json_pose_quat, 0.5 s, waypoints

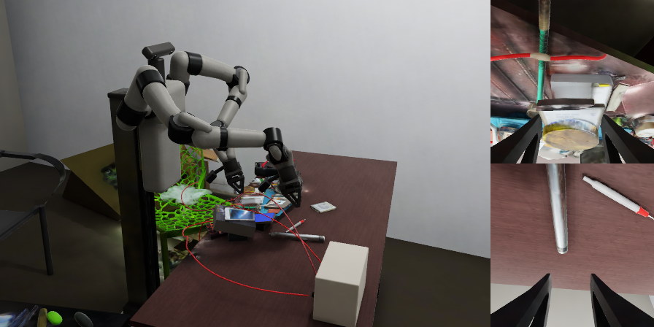R 563 -101 132, 34 6 -94, -18 98 0, 34. L 287 73 70, 30 16 -94, -44 90 1, 50. Camera 930 -1583 823, -33 88 -34, 94 35 0
{"right": {"position": [0.563, -0.101, 0.132], "rotation": [0.176, -0.092, 0.980, 0.014], "gripper": 0.034}, "left": {"position": [0.287, 0.073, 0.070], "rotation": [0.167, -0.224, 0.959, 0.043], "gripper": 0.050}}

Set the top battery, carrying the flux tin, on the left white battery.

{"right": {"gripper": 0.035}, "left": {"position": [0.327, 0.082, 0.122], "rotation": [0.164, -0.271, 0.947, 0.048], "gripper": 0.010}}
